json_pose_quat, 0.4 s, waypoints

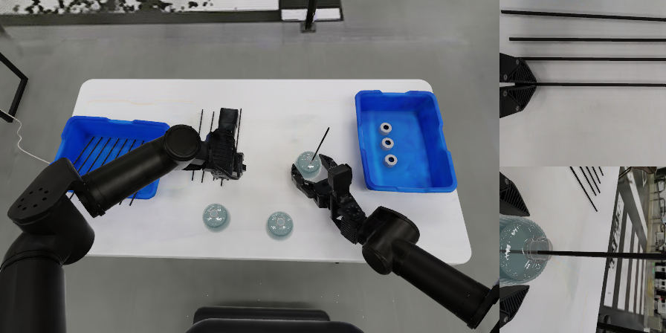R 524 -131 22, 84 35 -41, 38 -92 0, 80. L 484 85 15, 18 -1 -98, -6 -100 0, 3. Camera 151 -1 856, 39 4 -92, 3 -100 -3
{"right": {"position": [0.524, -0.131, 0.022], "rotation": [0.108, -0.824, -0.164, -0.531], "gripper": 0.080}, "left": {"position": [0.484, 0.085, 0.015], "rotation": [0.004, 0.996, -0.031, 0.089], "gripper": 0.003}}

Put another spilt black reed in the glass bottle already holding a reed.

{"right": {"gripper": 0.060}, "left": {"position": [0.482, 0.088, 0.032], "rotation": [-0.002, 0.995, -0.039, 0.095], "gripper": 0.000}}
